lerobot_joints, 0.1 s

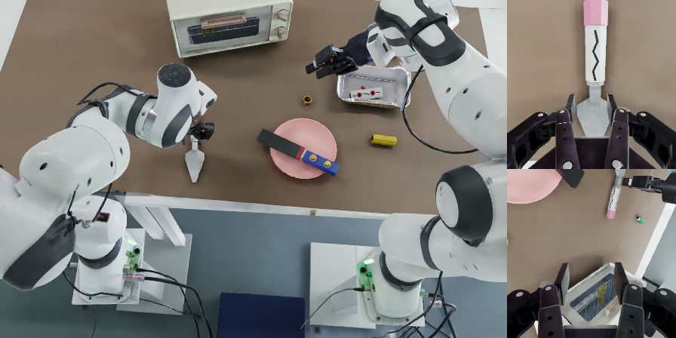R joints -9 -15 20 -134 59 112 147, 437 -135 218, -6 74 -67, -25 64 73, 49. L joints -6 -28 -39 -159 -23 137 -27, 295 192 42, 4 1 -100, 10 -100 -1, 42. Camera -223 -1 1111, 38 1 -92, 7 -100 2
{"right_j1.pos": -9.4, "right_j2.pos": -15.4, "right_j3.pos": 19.9, "right_j4.pos": -134.0, "right_j5.pos": 59.2, "right_j6.pos": 112.0, "right_j7.pos": 146.7, "right_grip.pos": 55, "left_j1.pos": -6.2, "left_j2.pos": -28.4, "left_j3.pos": -39.3, "left_j4.pos": -159.4, "left_j5.pos": -22.9, "left_j6.pos": 137.4, "left_j7.pos": -27.2, "left_grip.pos": 48}

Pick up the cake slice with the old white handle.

{"right_j1.pos": -9.4, "right_j2.pos": -15.4, "right_j3.pos": 19.9, "right_j4.pos": -134.0, "right_j5.pos": 59.2, "right_j6.pos": 112.0, "right_j7.pos": 146.7, "right_grip.pos": 56, "left_j1.pos": -5.1, "left_j2.pos": -23.9, "left_j3.pos": -40.6, "left_j4.pos": -159.2, "left_j5.pos": -22.8, "left_j6.pos": 140.8, "left_j7.pos": -27.4, "left_grip.pos": 48}
